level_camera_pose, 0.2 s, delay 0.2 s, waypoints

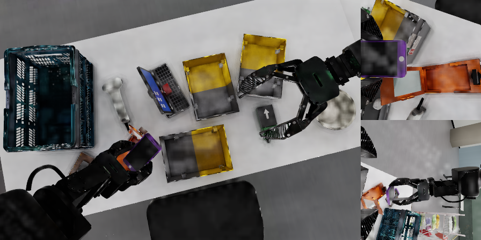R 132 492 65, -83 36 -43, -46 0 89, 78. L -113 664 -18, 37 88 28, -68 6 73, 60. Camera 853, -1 99 12, 100 1 0
R533623266417536457454500589078 L472666245537588528432506573060

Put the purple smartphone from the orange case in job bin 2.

R531614266416526453451500587078 L484659248551578536436506577018
